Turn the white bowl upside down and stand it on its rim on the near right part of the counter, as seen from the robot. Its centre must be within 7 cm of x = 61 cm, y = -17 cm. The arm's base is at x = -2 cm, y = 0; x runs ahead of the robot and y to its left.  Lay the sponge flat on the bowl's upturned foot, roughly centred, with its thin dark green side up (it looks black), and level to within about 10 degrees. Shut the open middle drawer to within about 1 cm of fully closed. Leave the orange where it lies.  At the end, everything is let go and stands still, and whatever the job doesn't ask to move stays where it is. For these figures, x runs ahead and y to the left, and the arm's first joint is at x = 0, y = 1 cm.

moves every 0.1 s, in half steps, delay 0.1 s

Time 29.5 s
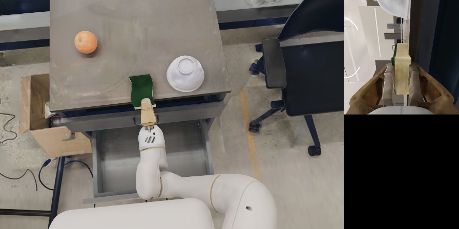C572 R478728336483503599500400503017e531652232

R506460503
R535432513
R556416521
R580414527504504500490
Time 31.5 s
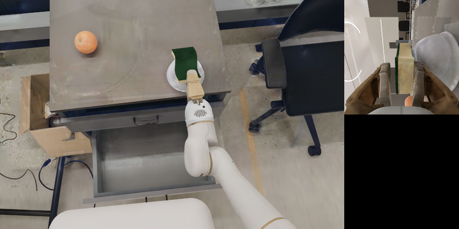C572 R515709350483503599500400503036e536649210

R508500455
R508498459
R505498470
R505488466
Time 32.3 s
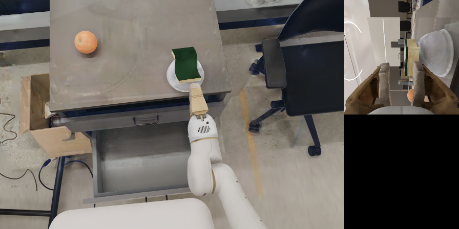C572 R516705338483502599500400502037e530648195

R502504496
R502504496
R502504496
R502504496
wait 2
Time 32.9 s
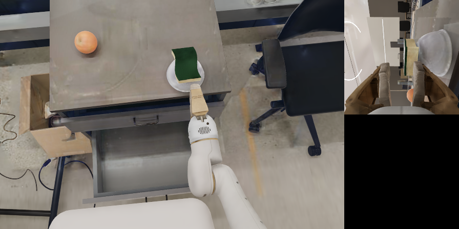C572 R516706337483503599499400503037e530648194

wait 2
R504510500498502502500e500500502
R516536497492506501500e501500510
R533576495480510500500e504500518
R543612488470514499500e507500529
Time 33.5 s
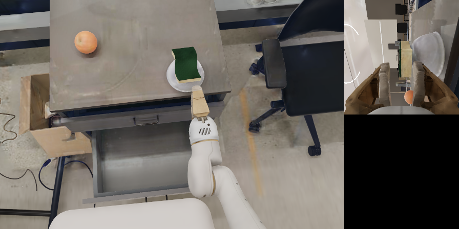C572 R519711337486508599500400508037e530648195

R552642477464518501500e511502537
R556666461458518500500e514504543
R559684441450520502500e516506548
R560694417446520503500e520510546
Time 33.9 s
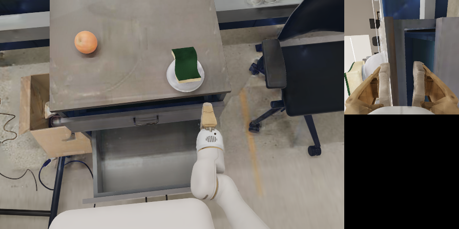C572 R530741329500535594503406535037e532648202

R552694394444518503500e526514546
R550692372441520505500e530518547
R535678359441518507500e532520545
R520662347443514509500e534522543
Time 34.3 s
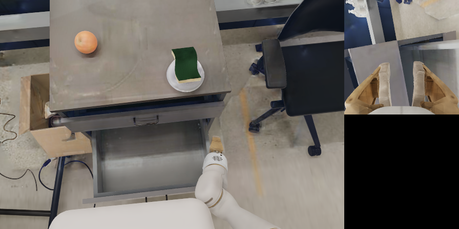C572 R540779306510570571513429569037e537651211

R510640344447512511500e535524537
R501618350451512512500e533524533
R492596361457510512500e534524529
R487576376463508513500e530524523
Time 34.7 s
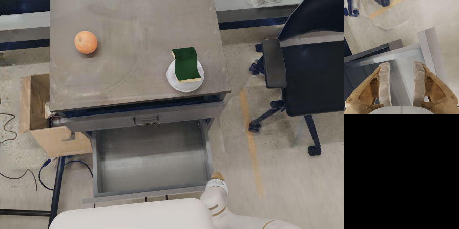C572 R542806274509592539524460588037e543655217

R487556396471506509500e524520518
R487538425479504508500e519516514
R490522455488502505500e513510509
R498510482e506506505
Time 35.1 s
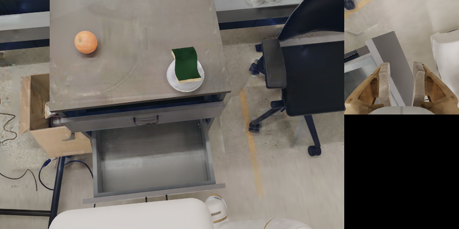C572 R540816256504598521530479593037e547658220

R500504496
hold
hold
hold
R500532498496500502488
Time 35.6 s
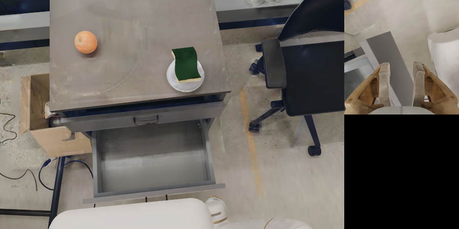C572 R539816254504598520531480593037e549660222

R500560500494500501488
R490562501493500505493
R486556519497500506486
R490554541502502504487
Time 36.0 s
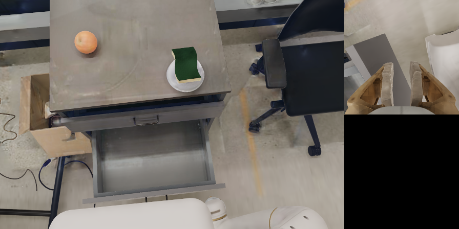C572 R540826255504598517529482594023e558669232

R486554545502502504494
R487532555506502505500
R486512567510500503500
R489502579512500501500
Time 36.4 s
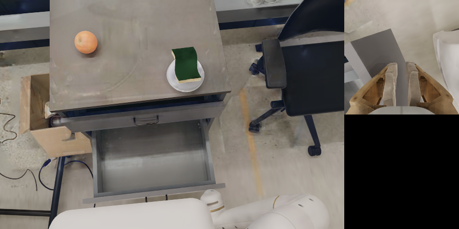C572 R539834263502598520530480593013e566679242

R486498565510500503500
R486498563510500503494
R490500569512500501494
R489500581512500501500
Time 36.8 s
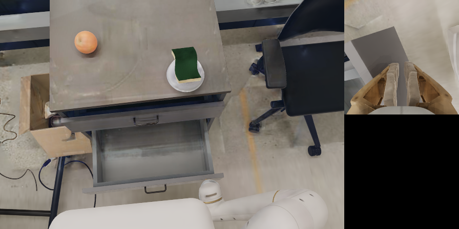C572 R537835275501596527530474592006e567682246

R488498565510500501500
R486498563510500503496
R488500569510500503500
R489498581514500503500
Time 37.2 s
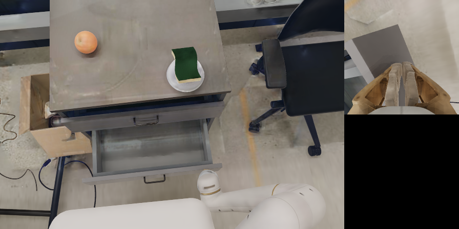C572 R536835287500595533530469590000e569685249

R488496565512500503500
R489498561510500505500
R490500569510500505500
R489498583511500507500
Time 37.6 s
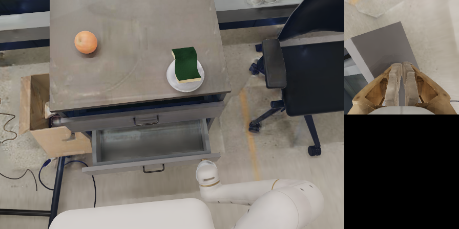C572 R534835299498592539530463588000e570688252

R490496565510500505500
R490496561512498505500
R490500567512498505500
R491498580511500507500
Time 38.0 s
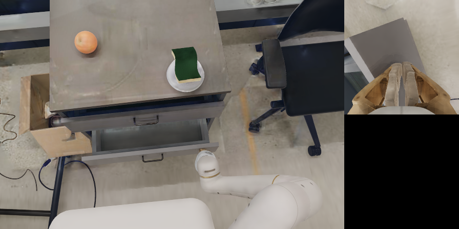C572 R532835312494589545530458586000e571692255

R492496562510500505500
R492496562510500505500
R490500569511500507500
R489498583513500507500
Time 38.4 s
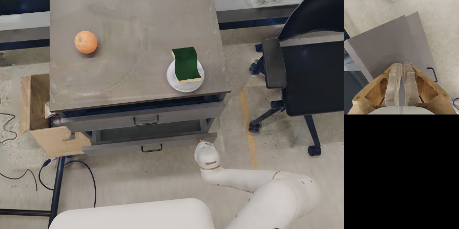C572 R531836324490585551532454583000e573696258

R490496561510500505500
R494496546
R494498544
R494498542
